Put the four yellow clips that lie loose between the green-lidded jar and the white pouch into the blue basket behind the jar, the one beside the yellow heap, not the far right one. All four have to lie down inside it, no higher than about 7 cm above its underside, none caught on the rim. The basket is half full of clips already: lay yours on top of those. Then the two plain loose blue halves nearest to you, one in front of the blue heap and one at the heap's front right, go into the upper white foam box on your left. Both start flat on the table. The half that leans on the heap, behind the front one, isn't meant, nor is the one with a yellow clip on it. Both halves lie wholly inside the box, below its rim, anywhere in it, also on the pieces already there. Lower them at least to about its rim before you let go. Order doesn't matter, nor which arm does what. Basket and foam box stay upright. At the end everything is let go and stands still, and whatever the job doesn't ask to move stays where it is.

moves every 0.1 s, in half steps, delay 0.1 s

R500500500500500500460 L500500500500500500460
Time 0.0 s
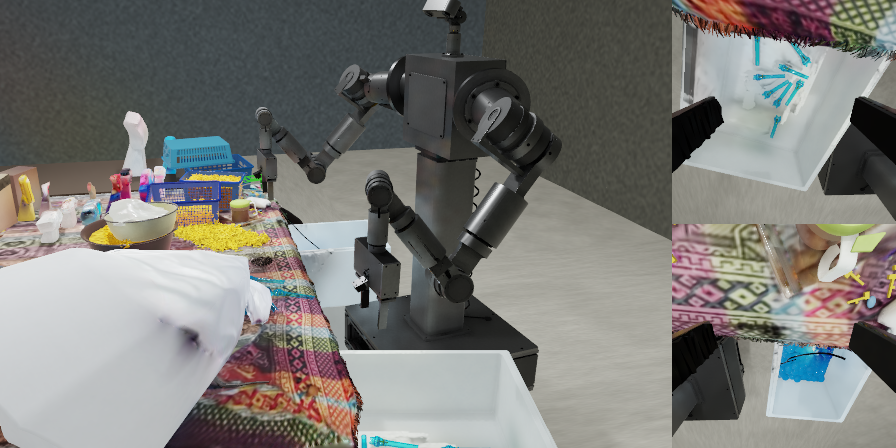C520 R427671816499600501467499594096e474653841 L520669565497600502464498593096e571654580

R500500500500500500460 L500500500500500500460
R500500500500500500460 L500500500500500500460
R500500500500500500460 L500500500500500500470
R500500500500500500477 L500500500500500500488
R500500500500500500492
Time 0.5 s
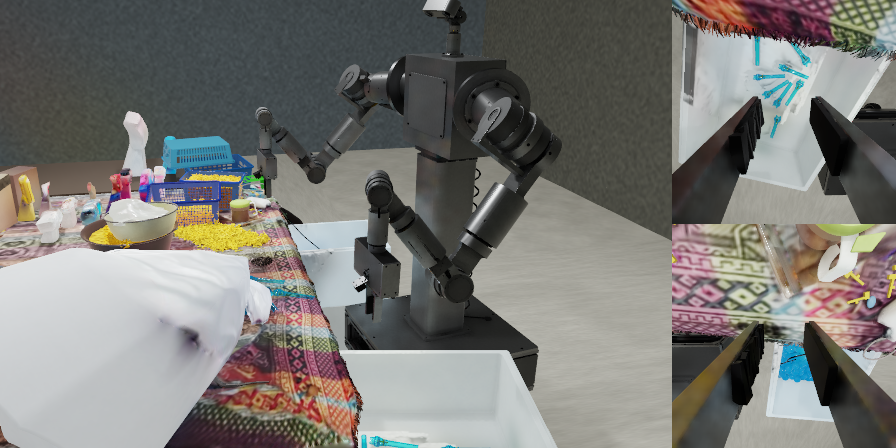C520 R427671816499600501467499594024e474653841 L520669565497600502464498593033e571654580

hold
hold
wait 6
R494508504497496503500e509504505
R478528518488490510500e535516522
R464548540478484518500e562526540
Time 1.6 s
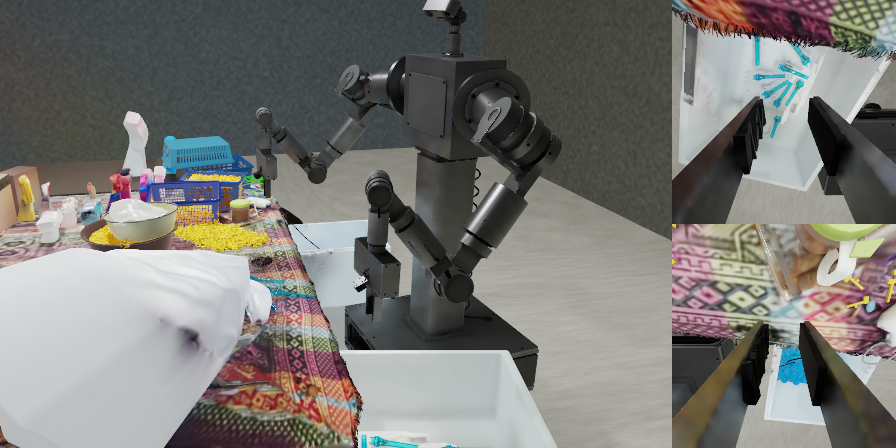C520 R424673817495600496463502593022e479655844 L520669565497600502464498593032e571654580

R456554567478482524500e578528553
R453548589485486529500e581524556
R461534592492492527500e573516551
R479520567496496518500e547508535
R495508530e520502514
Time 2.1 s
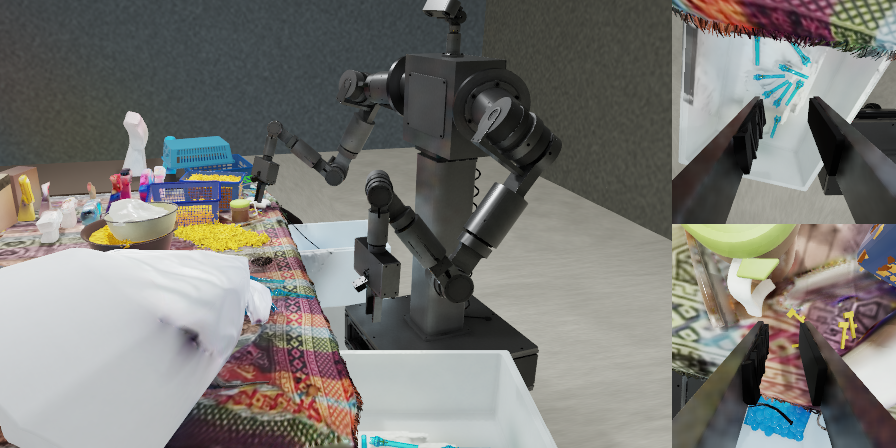C520 R413683836474595482451503587022e494660854 L520669565497600502464498593032e571654580

R502502507
hold
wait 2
R493504502497498503500e507502498
R476516506488492515500e528508493
R462526522481490527500e552514492
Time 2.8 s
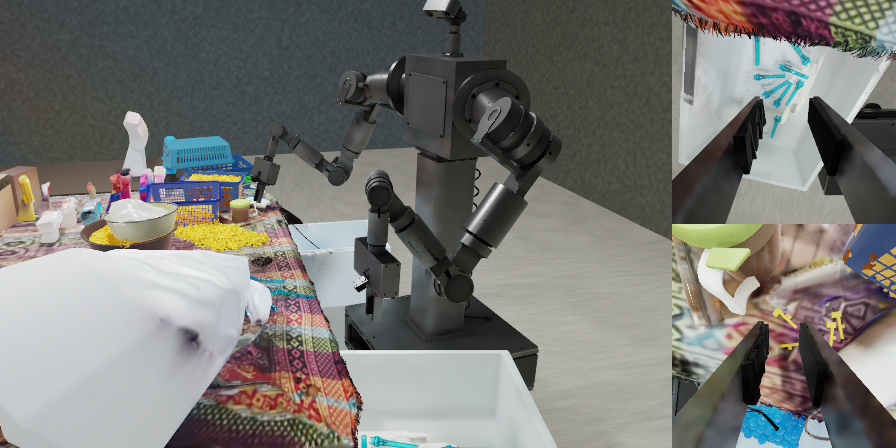C520 R410685838469592477448504585022e500661855 L520669565497600502464498593032e571654580

R462530545482494532500e565514492
R470528562489500530500e562510495
R485520550495504519500e544506497
R499510521497502507500e518502498
R501502503
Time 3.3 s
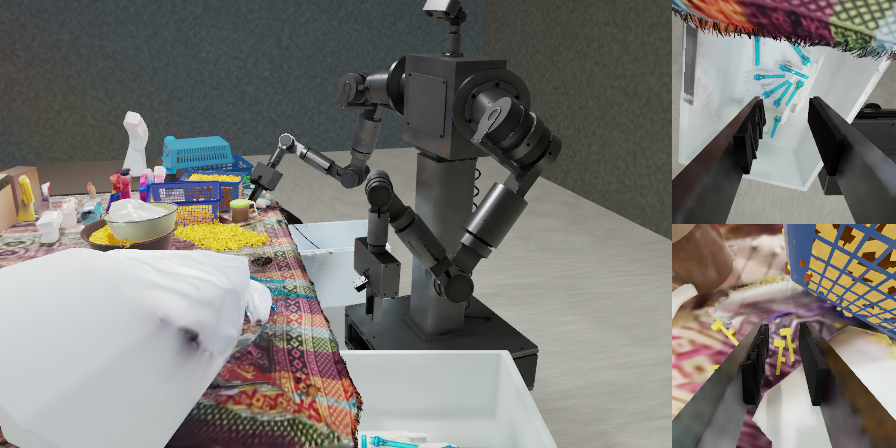C520 R403690848450581468446500584022e511663854 L520669565497600502464498593032e571654580

hold
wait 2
R496506499
R493514497
R491516495
R492514493
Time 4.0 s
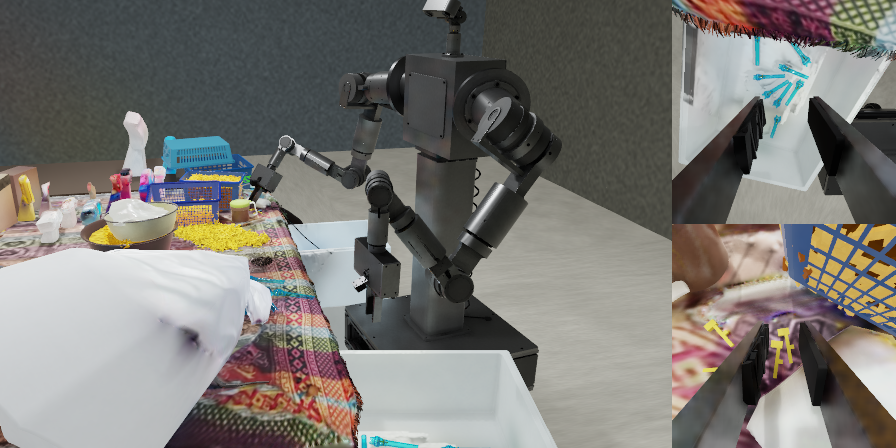C520 R402692848450581468446500584022e511663853 L520669565497600502464498593032e571654580

R490514492
R490518492
R491514495
R495508496
R498502499500500500486
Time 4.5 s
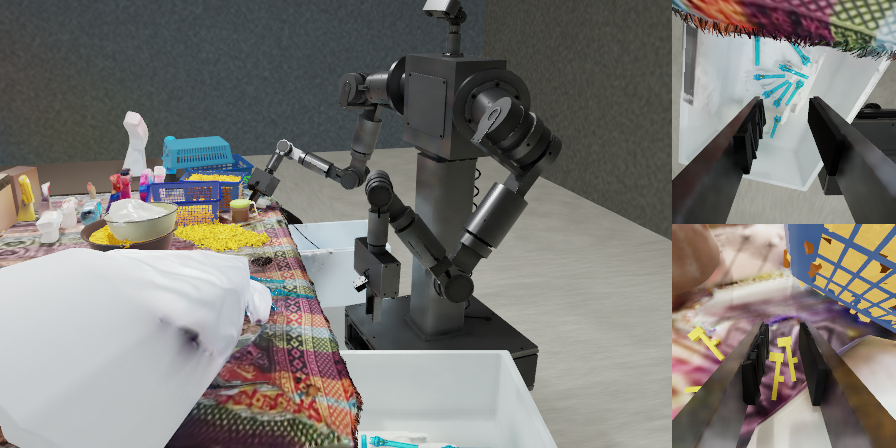C520 R400696846450581468446500584022e511663852 L520669565497600502464498593032e571654580

R500500500500500500486
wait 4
R500502500
hold
R500504500
R500504500
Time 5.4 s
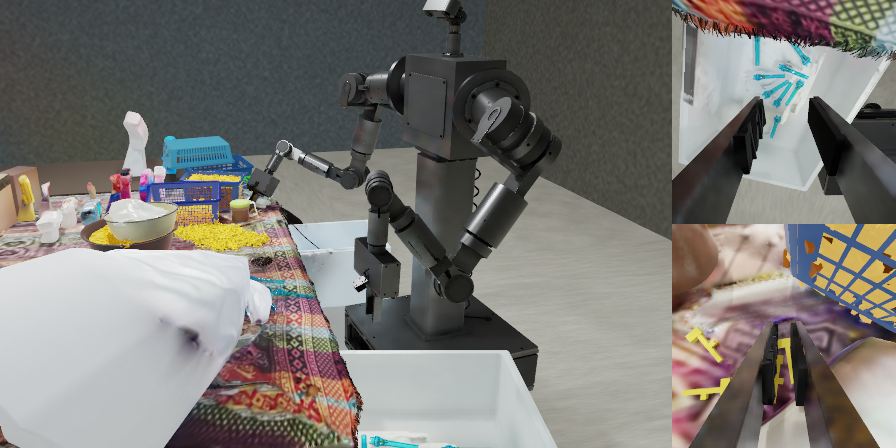C520 R400696846450580468446500584009e511663852 L520669565497600502464498593032e571654580

hold
hold
R506492502
R511482506
R508484507
R508484507
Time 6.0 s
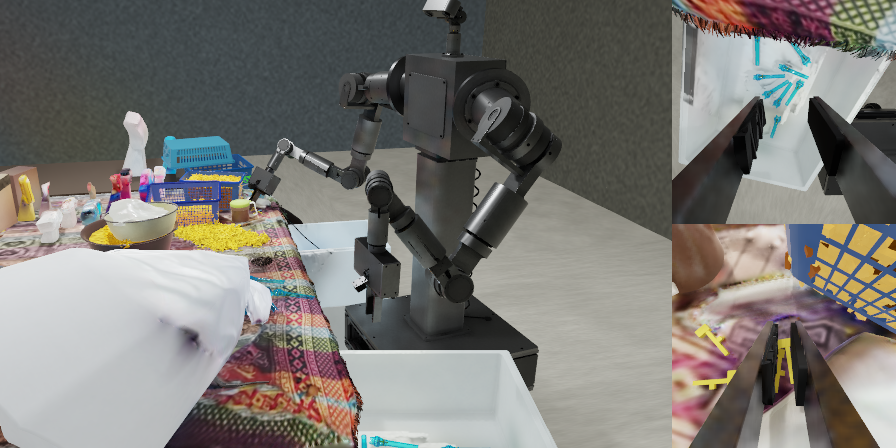C520 R401694847450581468446500584009e511663853 L520669565497600502464498593032e571654580

R512480509
R514478509
R514478509
R514478509
R513478511
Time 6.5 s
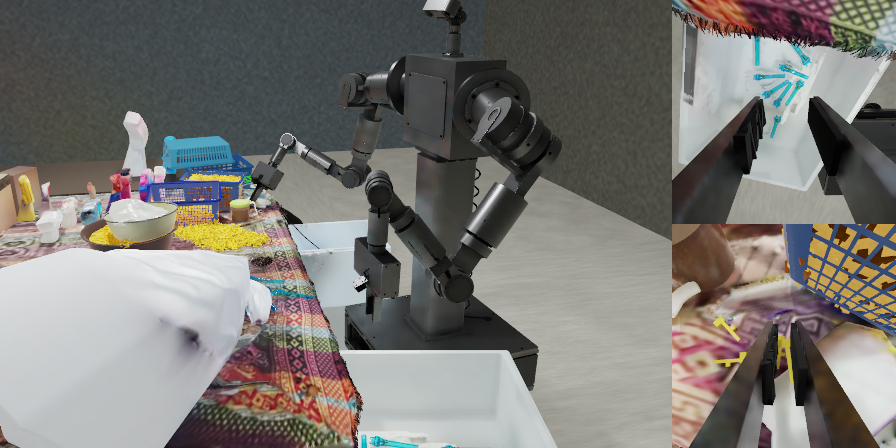C520 R405688849450581468446500584009e512663855 L520669565497600502464498593032e571654580

R506488507
hold
hold
hold
R493486485497500501500e491500501
R476452444490498503500e470496499
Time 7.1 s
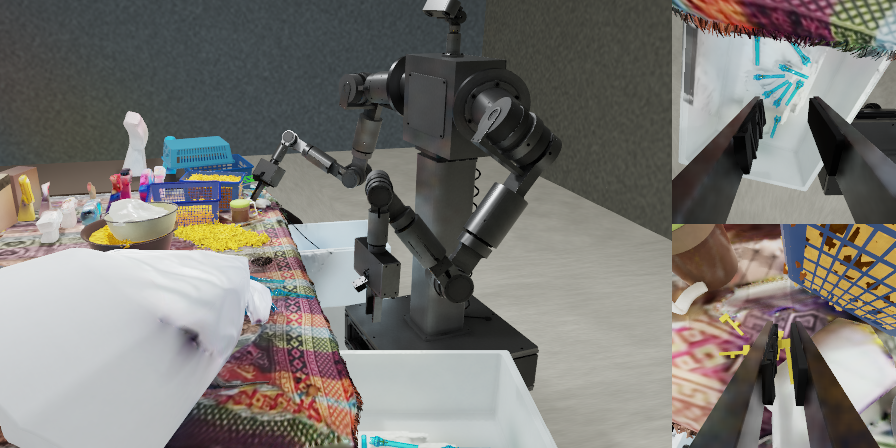C520 R406686849450580468446500584009e510663856 L520669565497600502464498593032e571654580

R462410396481496506500e444492496
R462376364476492508500e427488496
R477362352474490505500e415480498
R496364357478488502500e410476500
R514378373483488500500e416472502
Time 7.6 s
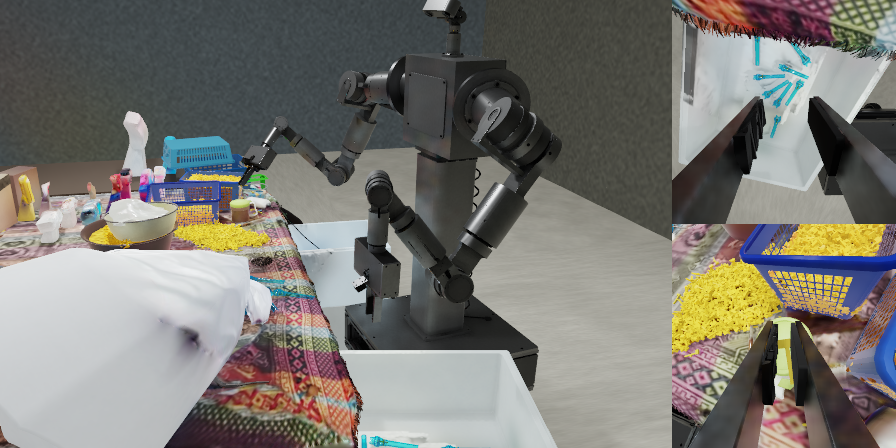C520 R400654814451569448440517578009e493659855 L520669565497600502464498593032e571654580

R524402398488490498500e426472504
R524432430493492495500e442476506
R517462461e466484504
R505486487e489494502
hold
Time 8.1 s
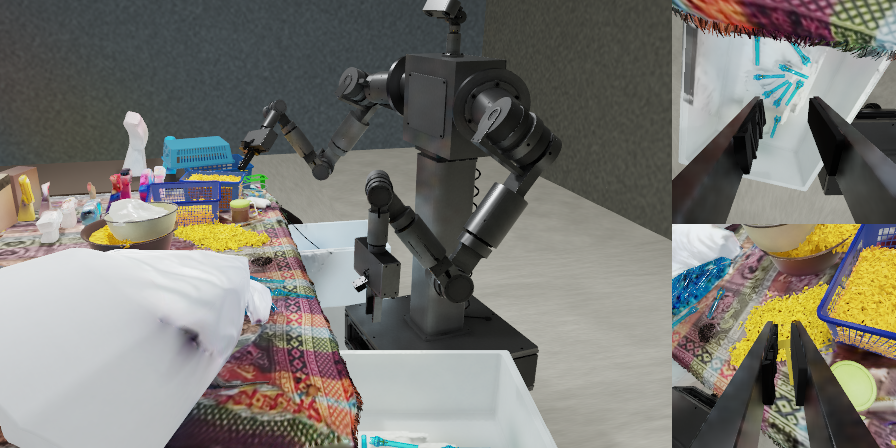C520 R404638797456567441437523574009e480654856 L520669565497600502464498593031e571654580

hold
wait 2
R489502502500502500500e498500495
R458508510500510500500e492500482
R423520518501518498500e485498466
R396534525503522497500e475494452
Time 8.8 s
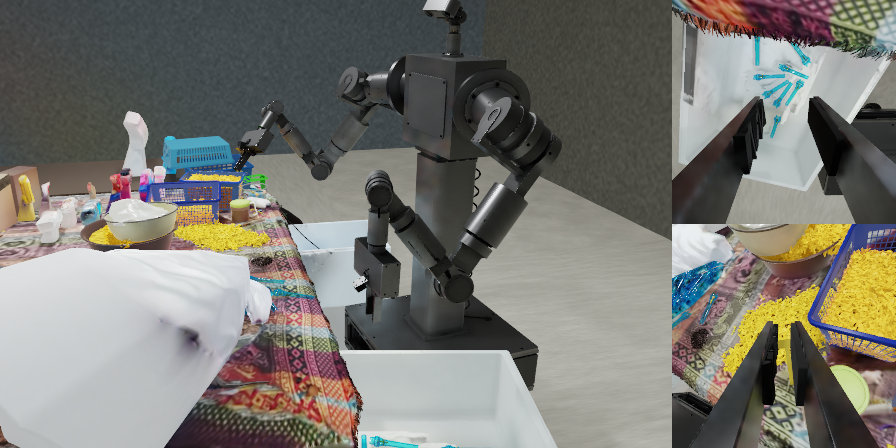C520 R395641800452568445443523579009e477653851 L520669565497600502464498593031e571654580

R384546531508526497500e471492440
R383560533511526493500e468486432
R391572529516522491500e465482429
R406576522519518490500e465478429
R425576512521512489500e466476432
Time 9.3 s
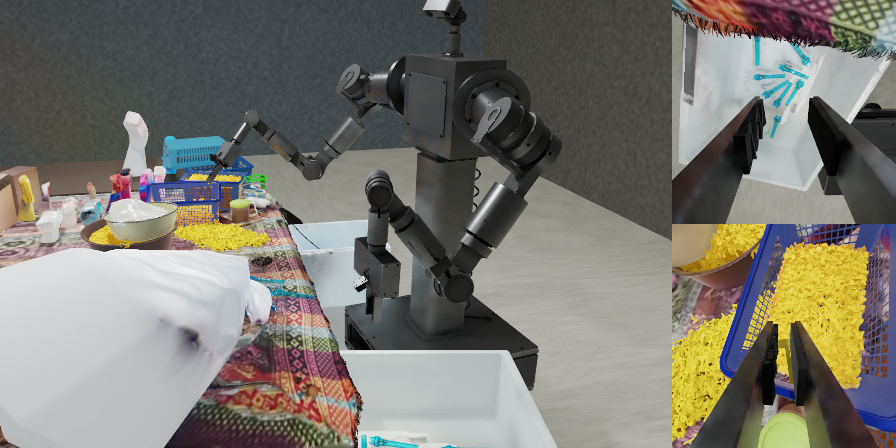C520 R365659809446577467463514592009e469650836 L520669565497600502464498593031e571654580

R441570503521506489500e470474437
R458556497520502493500e475476448
R472540494515500493500e483480461
R485522494508500495500e488486476
R494506498e495494490
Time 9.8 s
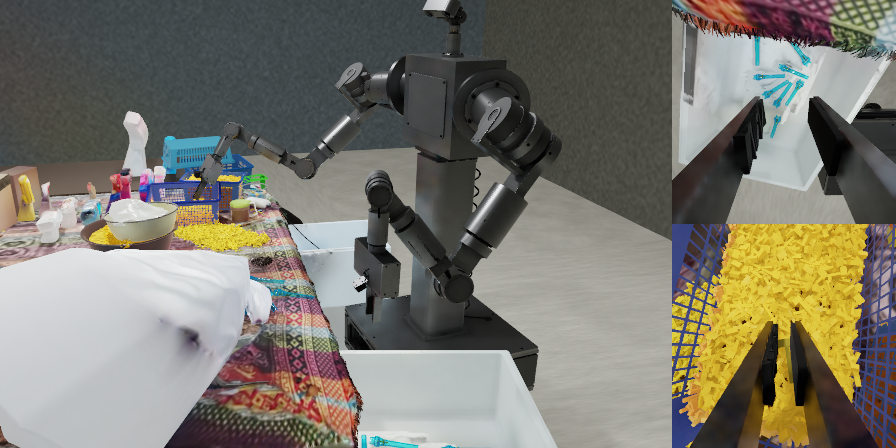C520 R355672810451585481466501594009e464644824 L520669565497600502464498593031e571654580

hold
hold
hold
hold
R500500500500500500512
R500500500500500500512
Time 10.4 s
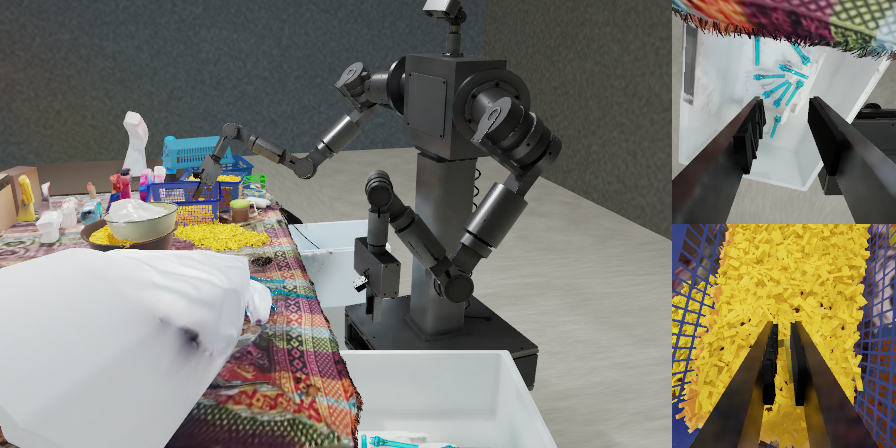C520 R355672809451585482466501594012e463644823 L520669565497600502464498593031e571654580

R500500500500500500505
hold
hold
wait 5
R508490501e501502503
R528468504e504504506
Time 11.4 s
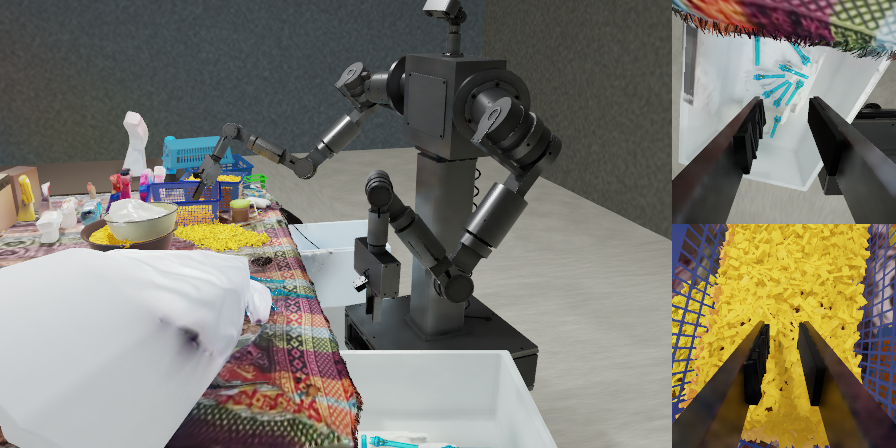C520 R355671809451585481466501594021e464644823 L520669565497600502464498593031e571654580

R552442509496498499500e507508511
R576424509494498498500e508508518
R595418508496498499500e509510521
R606424503501494498500e510512519
R604438501501494498500e508510518
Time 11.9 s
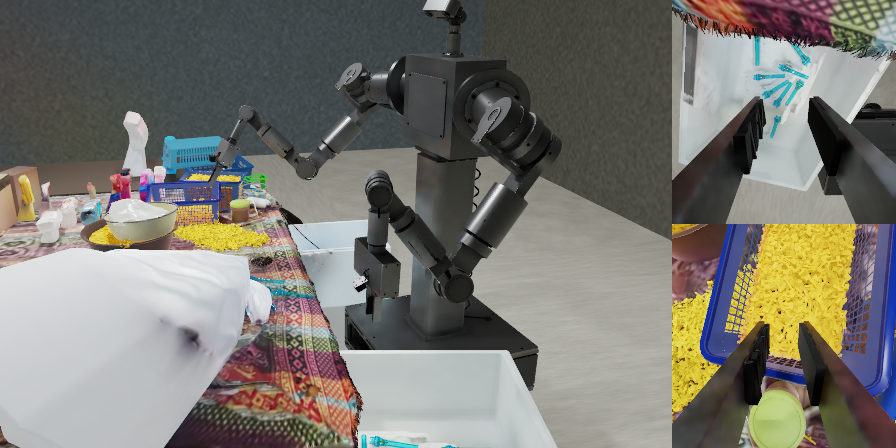C520 R378652811454586478463505593021e466646827 L520669565497600502464498593031e571654580

R587456501501496498500e510508514
R553476501e505504508
R519492501e502502505
hold
hold
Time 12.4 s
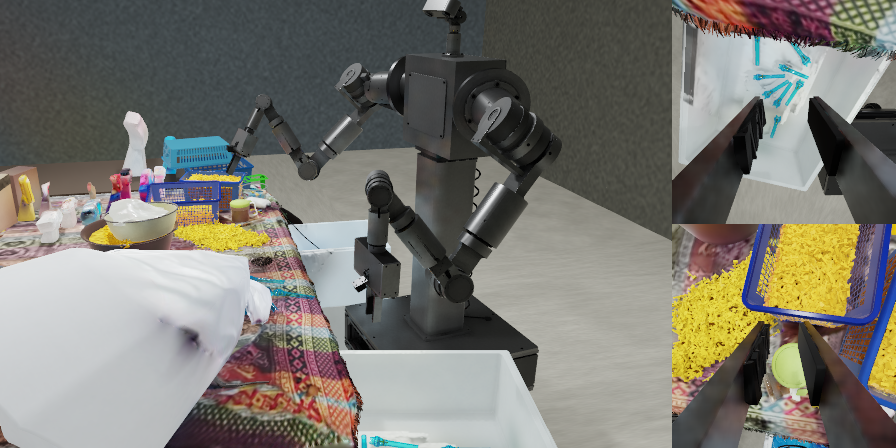C520 R390646811455587477461505592021e468648829 L520669565497600502464498593031e571654580

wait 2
R502510505500498500500e509506504
R510540519497496501500e537524510
R521580540496496500500e573544517
R535610567e602554525
R548624595500502500500e620554534
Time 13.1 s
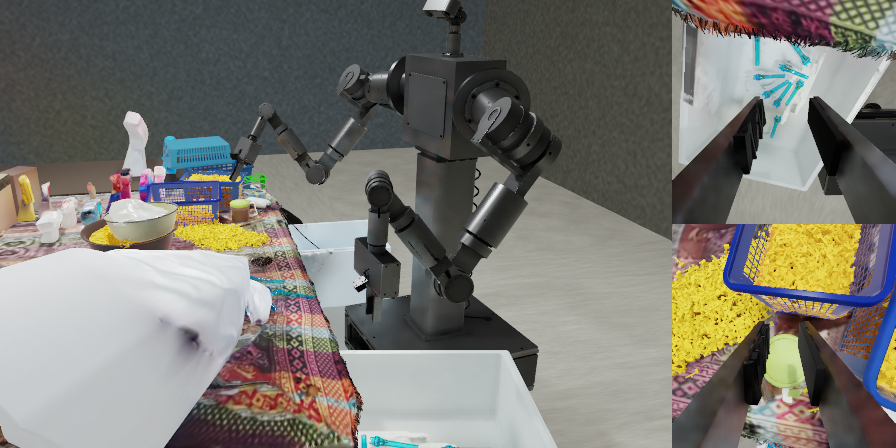C520 R394661820455585474459506591021e481655833 L520669565497600502464498593031e571654580

R560626619504506500500e628548540
R568614631507508498500e621536541
R563586618509508499500e600522536
R544552576507506498500e564512522
R519520529e527504508
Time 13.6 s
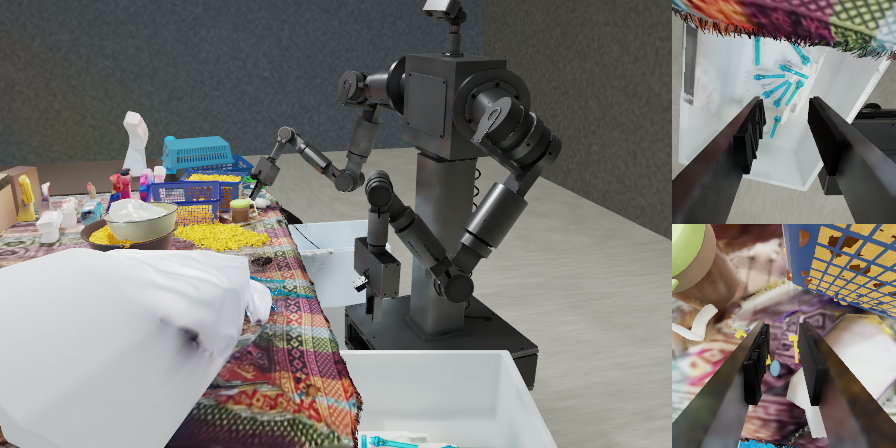C520 R407685847453586481464501593021e505664841 L520669565497600502464498593031e571654580

R504504506
hold
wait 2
R494510498
R491518496
R489522494
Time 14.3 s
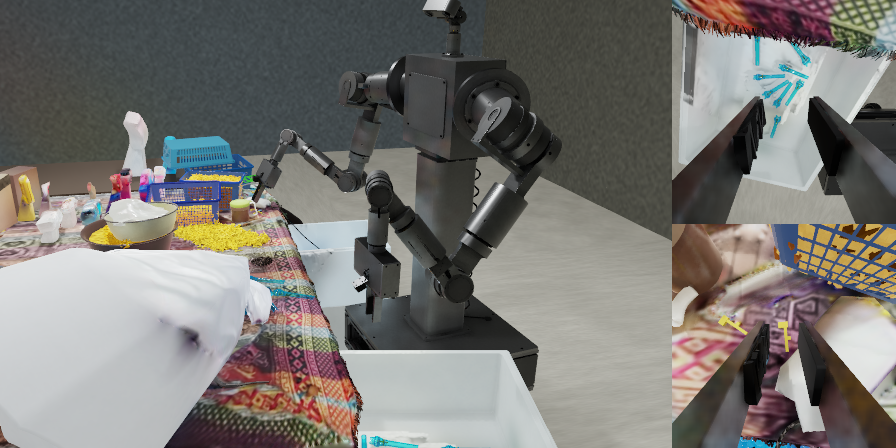C520 R407688849453587482465500594021e508664842 L520669565497600502464498593031e571654580

R489522494
R489522494
R489522496e507500509
R489520496e507500511
R491518496
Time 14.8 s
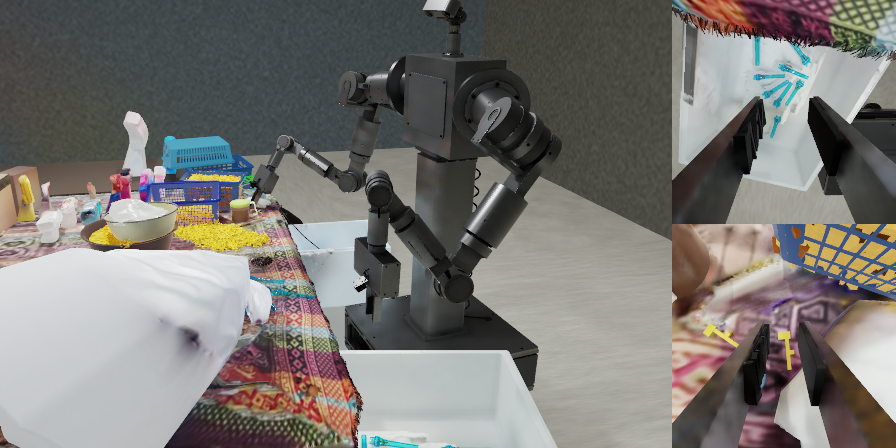C520 R404694847453587482465500594021e508664842 L520669565497600502464498593031e571654580

R493514495
R495510496
R498504499500500500487
R500500500500500500487
hold
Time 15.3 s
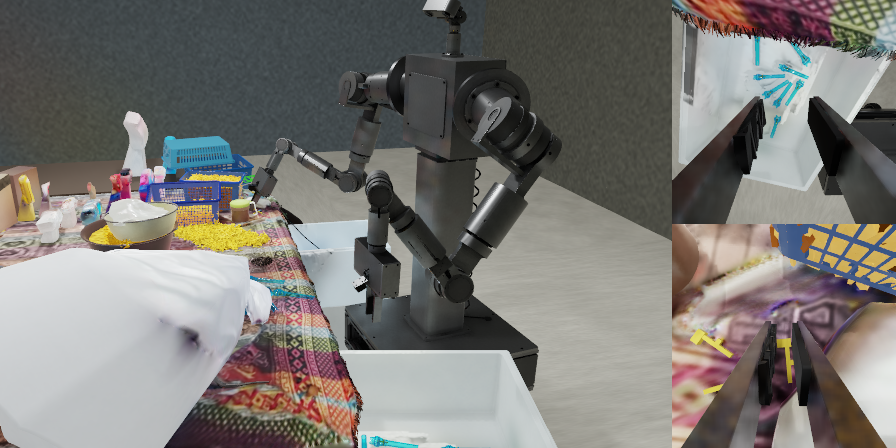C520 R403696847453587482465500594009e509664842 L520669565497600502464498593031e571654580

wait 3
R500502500
hold
R500502500
R500504500
Re507500509
Re507500509
R506492502
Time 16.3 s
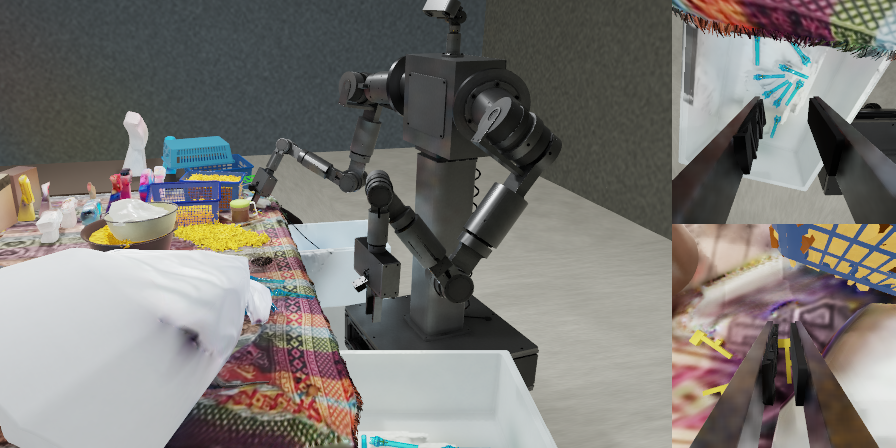C520 R403696847453586482465500594009e509664843 L520669565497600502464498593031e571654580

R509480504
R507482505
R509482505
R511478504
R511476506
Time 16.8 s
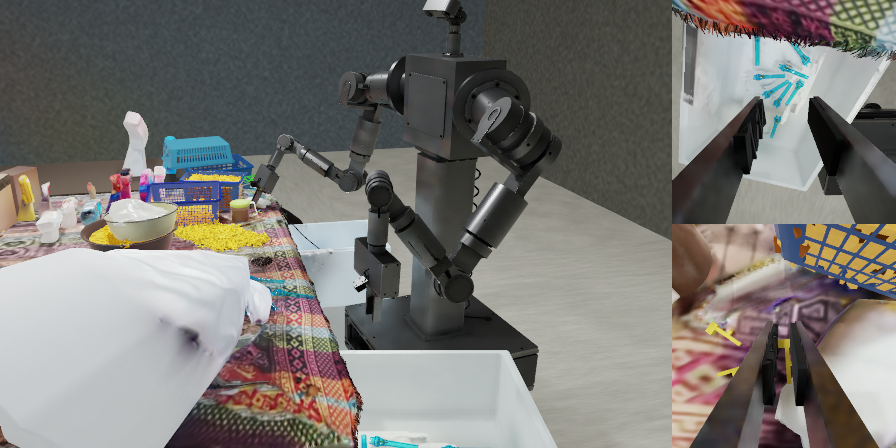C520 R406691848454587482464500593009e509664845 L520669565497600502464498593031e571654580

R512476507e506500524
R512476507e507498526
R512478507
R507488503
hold
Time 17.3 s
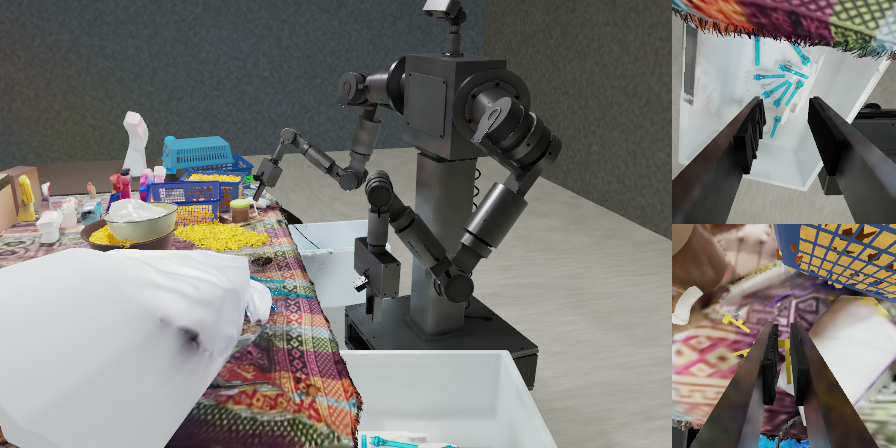C520 R408686849453587482464500593009e509664848 L520669565497600502464498593031e571654580

hold
hold
R491484484497500503500e491498501
R472446443492494505500e464494506
R459402399488486508500e427486511
R463370373486480510500e403476519
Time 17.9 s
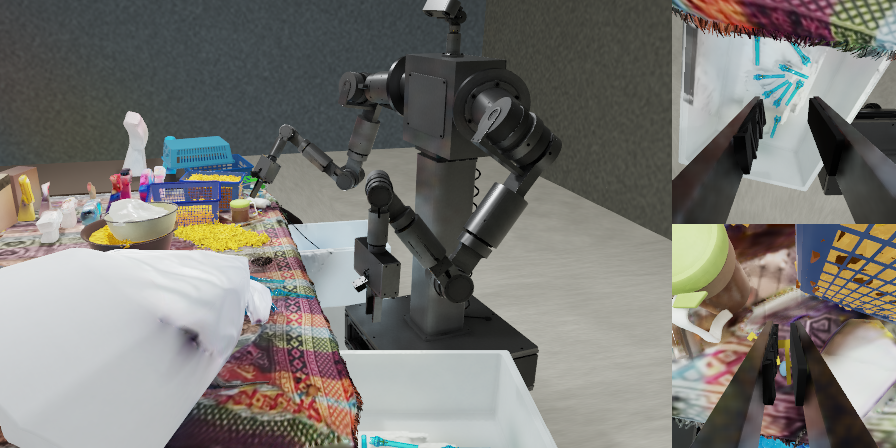C520 R405678840452585476461504592009e503662849 L520669565497600502464498593031e571654580

R483362370489478507500e392464526
R506374389497480503500e390456531
R522398419504482501500e399450535
R530426449509486499500e416452537
R529454475510492495500e435458531
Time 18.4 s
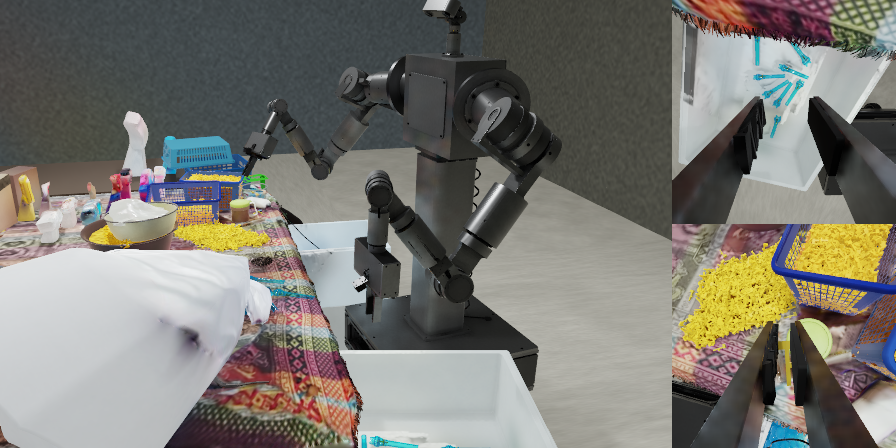C520 R407645810457583464445507583009e477652856 L520669565497600502464498593031e571654580

R518476492508496497500e461474517
R504490500e486490508
hold
hold
hold
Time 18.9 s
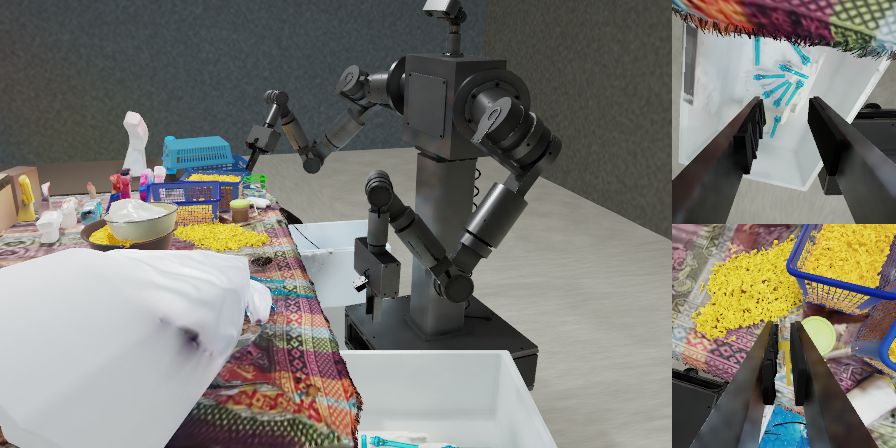C520 R409642809459585466443505582009e470648858 L520669565497600502464498593031e571654580

hold
R488500498497504501500e500502494
R456502496496510500500e495502479
R420506496492516499500e488502457
R393514494489520500500e483500438
R376530494490524498500e481498425
R372548493496524494500e477492414
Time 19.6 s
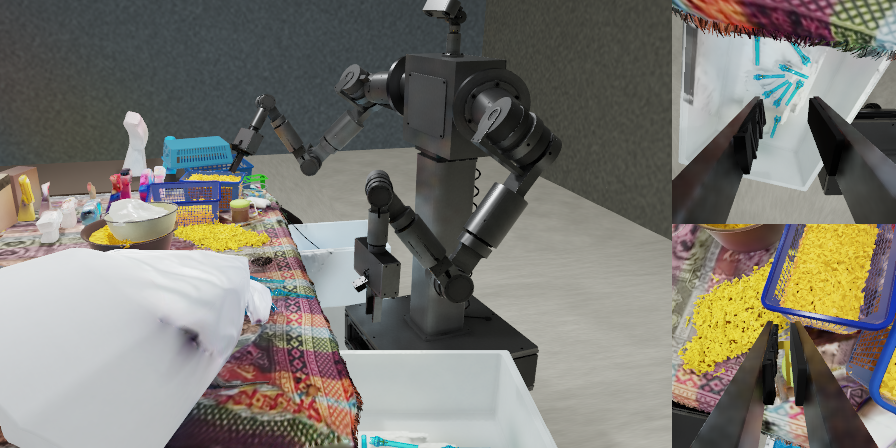C520 R386646809453582468458511590009e467647847 L520669565497600502464498593031e571654580

R383562486501520492500e475486407
R400574477505514491500e478482406
R418580469510508491500e480478411
R438574461512502492500e484474419
R458562458512498492500e485474432
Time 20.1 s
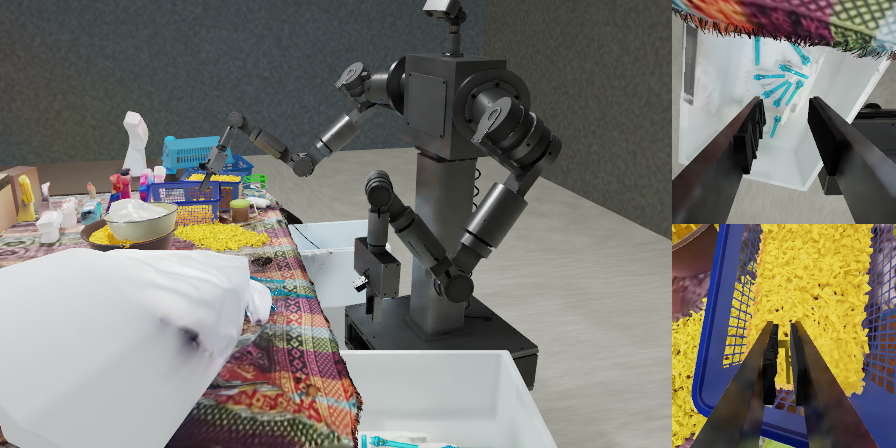C520 R360666803456588480470506595009e461643826 L520669565497600502464498593031e571654580

R474546462511496493500e489480449
R486526475507496498500e494488470
R495508490e500496489
hold
hold
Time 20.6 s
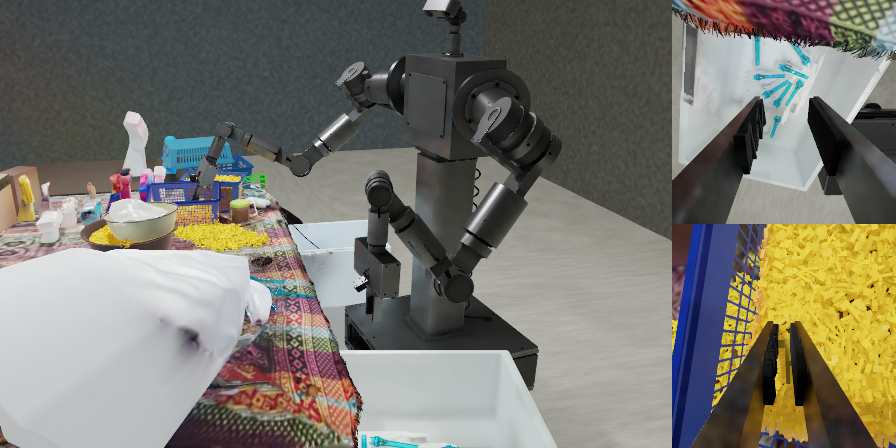C520 R356673798459590484468502595009e460640817 L520669565497600502464498593031e571654580

hold
hold
R500500500500500500532
R500500500500500500532
R500500500500500500511
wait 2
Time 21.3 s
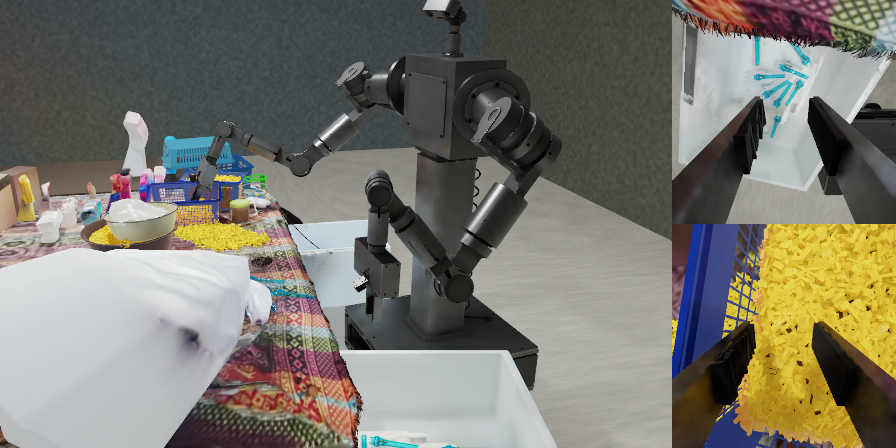C520 R356672798459590484468502595041e460640819 L520669565497600502464498593031e571654580

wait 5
R505492508e499502508
R521472529497496501500e500508528
R541446550495490502500e502514550
R561428564497484503500e504516570
R580418565502478505500e506516581
R593420559506474507500e509514585
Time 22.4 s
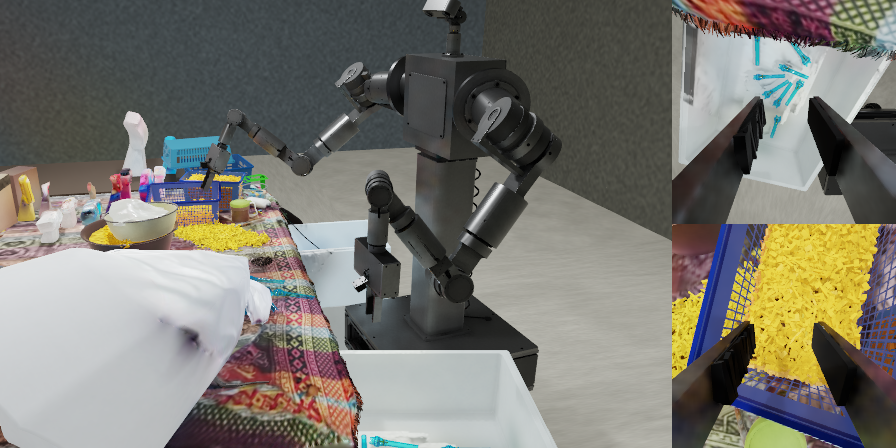C520 R370657810459588477456504590041e461643830 L520669565497600502464498593031e571654580

R597434549508474507500e512512577
R584454538511476506500e511508562
R554474522507484503500e507502539
R518490509504494501500e503500516
hold
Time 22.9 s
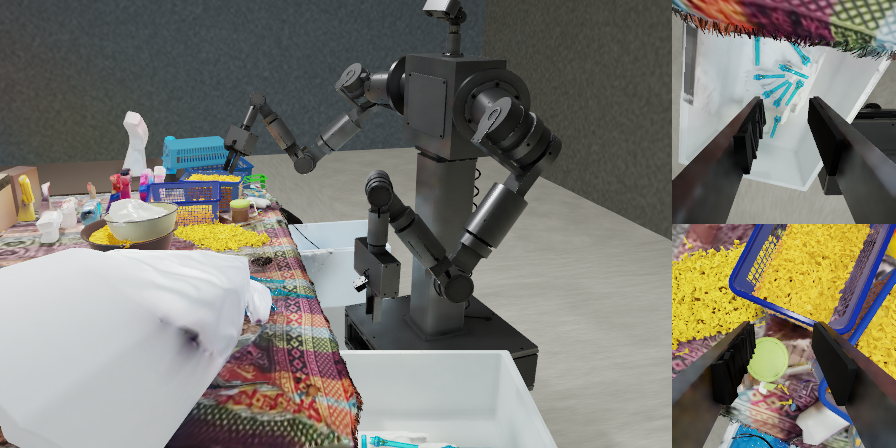C520 R388646818460588475441497581041e463645844 L520669565497600502464498593031e571654580

hold
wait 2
R509518505501498498500e515510499
R535564522502492494500e549534501
R566616546504488489500e592558505
R594648574506488483500e622566512
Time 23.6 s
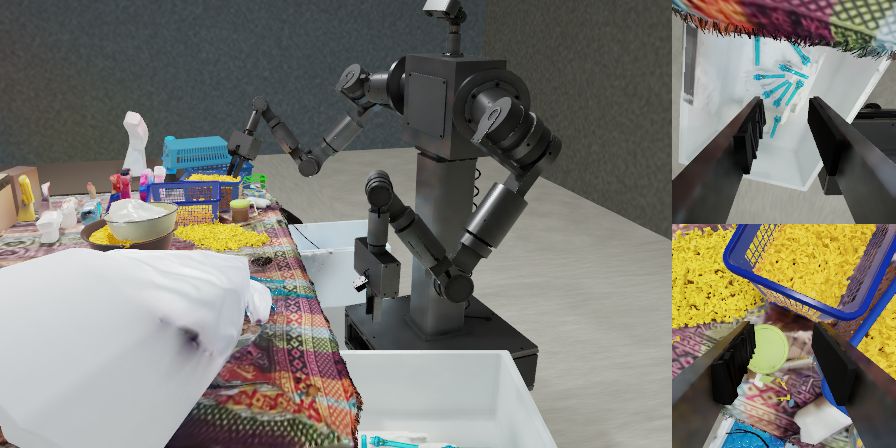C520 R393655822464590475437497578041e470649845 L520669565497600502464498593031e571654580

R614654594507490481500e632560518
R611632597509492482500e621544520
R579584568507496488500e578524514
R532532527e532508506
R507506505
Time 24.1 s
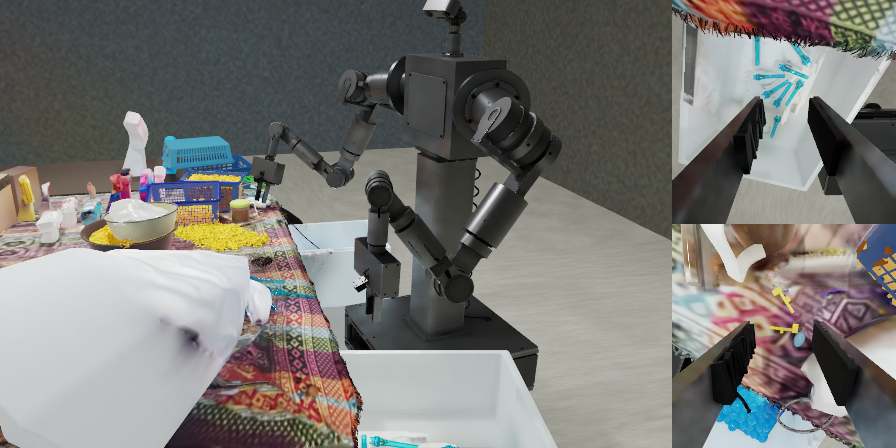C520 R416685841477595478431500573041e496661848 L520669565497600502464498593031e571654580

hold
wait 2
R497510497
R495520496
R496524494
R496524494
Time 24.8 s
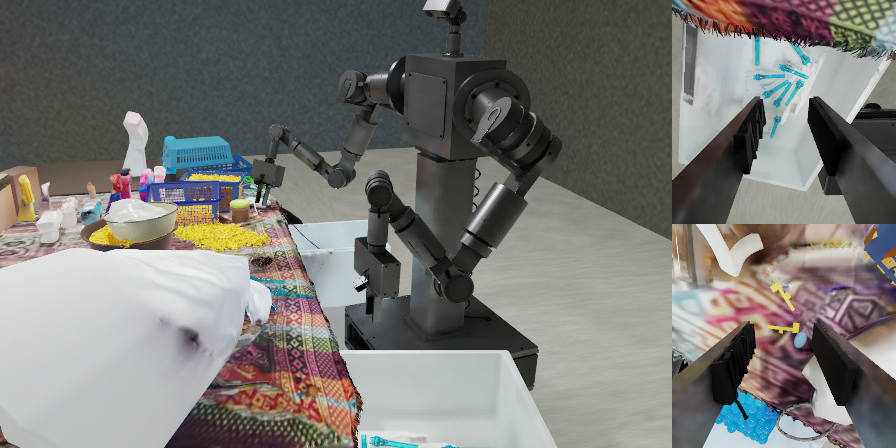C520 R415689841477595478432500573041e498662847 L520669565497600502464498593031e571654580

R496524494
R496524494
R496522494
R496522494
R498516495
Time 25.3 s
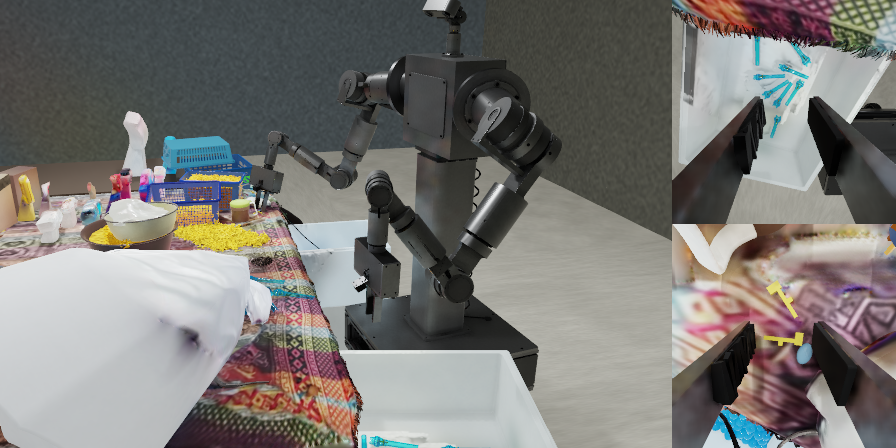C520 R414694840477595478432500573041e499662846 L520669565497600502464498593031e571654580

R499510497e505500508
R498504499500500500485e503500510
R500502500500500500485
R500500500500502500494
hold
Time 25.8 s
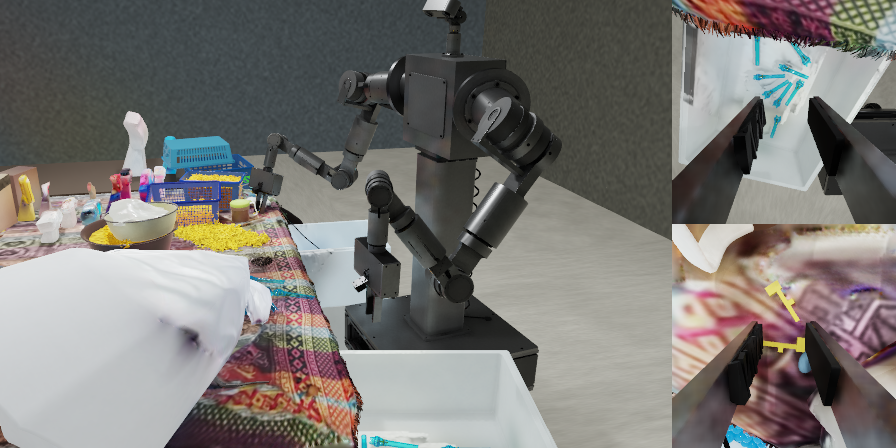C520 R413696839477595478432500573030e500662847 L520669565497600502464498593031e571654580

hold
hold
R500502500500500500506
hold
R500504500
R500504500
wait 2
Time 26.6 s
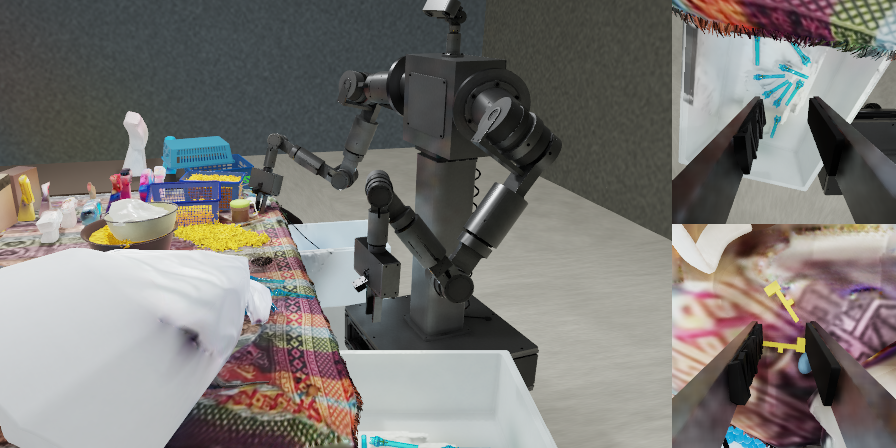C520 R413696839477595478432500573030e500662847 L520669565497600502464498593031e571654580

R500500500
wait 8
R503490503
R504480506
R504476506
R506474507
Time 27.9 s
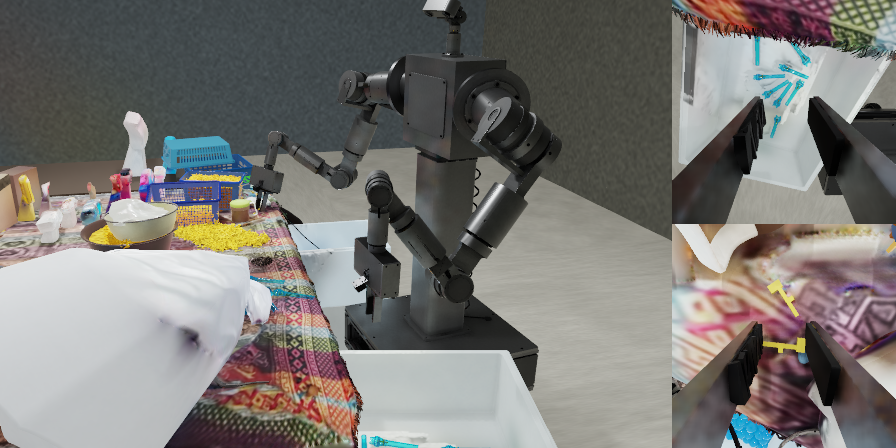C520 R414693840477595478432500573030e499662848 L520669565497600502464498593031e571654580

R506474507
R504474506
R504472506
R506472507
R506474507e492496522
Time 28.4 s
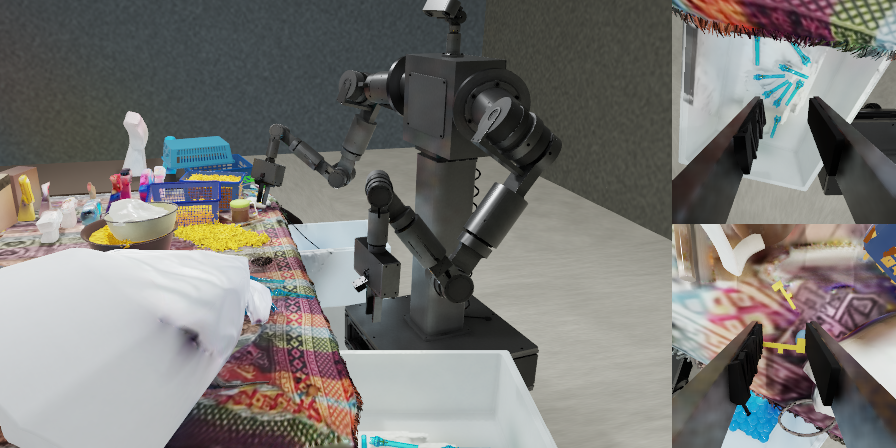C520 R416685842477595478432500573030e497661850 L520669565497600502464498593031e571654580

R504474506e493494525
R502486505
R501496503
hold
hold
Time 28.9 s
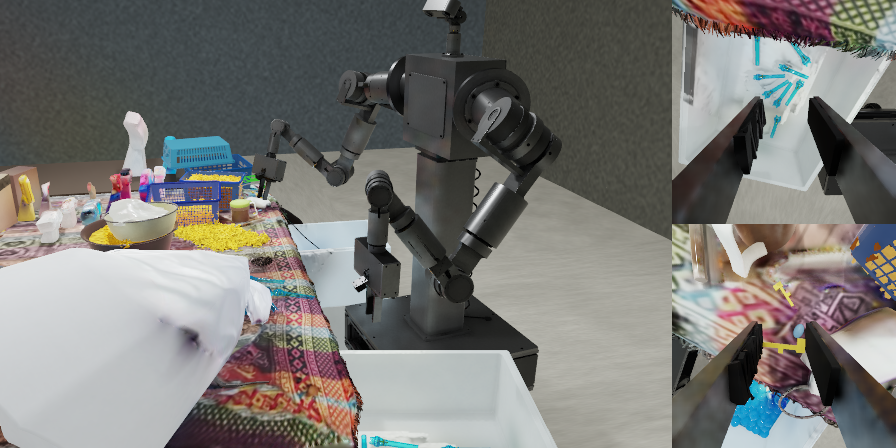C520 R417682843477595478432500573030e493659852 L520669565497600502464498593031e571654580

hold
R491492490e488498498
R468468465497498501500e459488491
R442436438496498505500e422476481
R425408427498500506500e398462476
R423394432500504506500e384448478
R428390447502508507500e389440482
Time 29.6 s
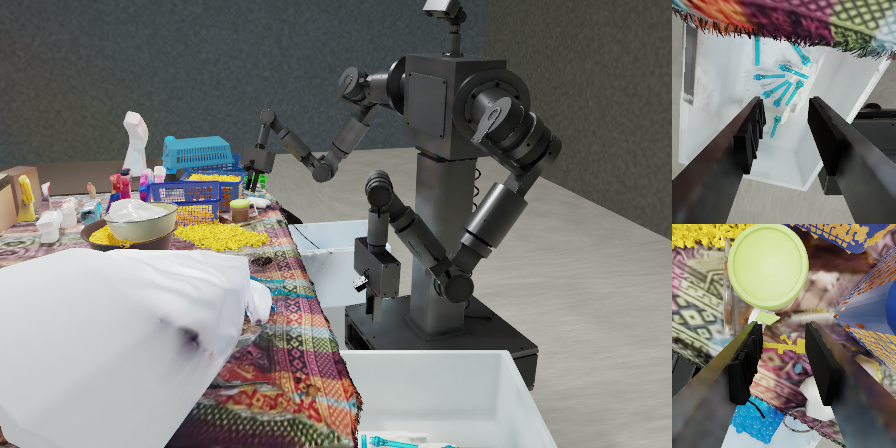C520 R405667829475594477432500574030e479654849 L520669565497600502464498593031e571654580

R439398464504508506500e402438489
R453416482505508504500e423446494
R472448494503506503500e454464498
R488480498e483486500
R498496499
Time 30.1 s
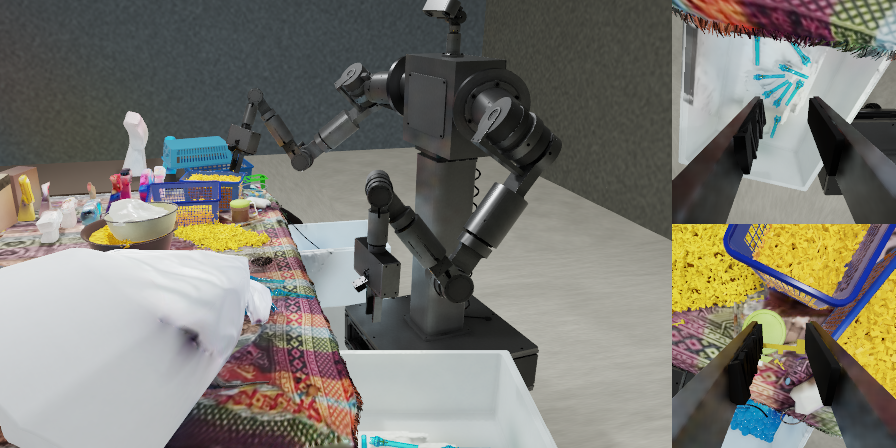C520 R393647823470594481437496578030e459642846 L520669565497600502464498593031e571654580

hold
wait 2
R485502499498504499500e497498490
R446508495493510502500e490494469
R405522490488516504500e485490443
R384542484487520501500e482482423
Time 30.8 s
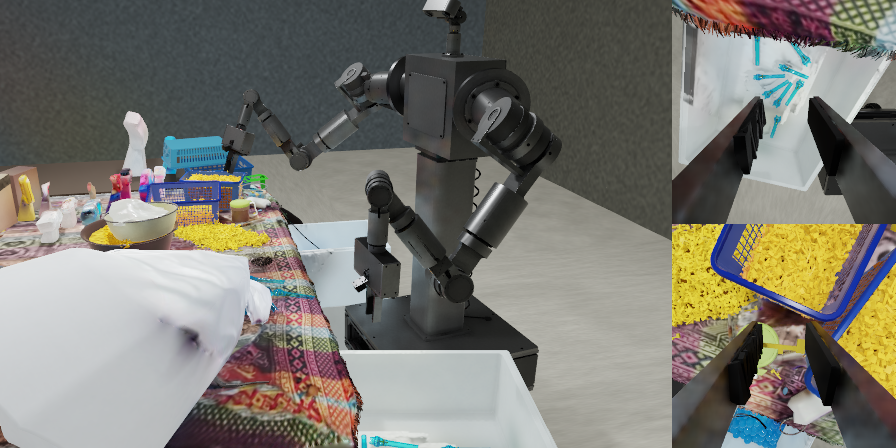C520 R381649822467592479444498582030e457640839 L520669565497600502464498593031e571654580

R382562473490518498500e478474411
R392578457495510496500e478466406
R412584439e481462408
R438576427503496497500e488464419
R460560429505492498500e491468439
